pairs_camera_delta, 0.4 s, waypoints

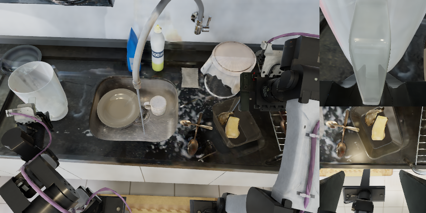R 281 -2 621, 1 1 100, 100 2 -1, 87. L -439 28 802, -21 -79 58, 98 -17 12, 20. Camera 849, 1 -48 -88

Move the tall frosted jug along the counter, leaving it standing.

R: position x=+0 y=+0 z=+0 | L: position x=+9 y=+13 z=+13 rotation rx=-2.0 ry=+3.1 rz=+1.0 grip=-20
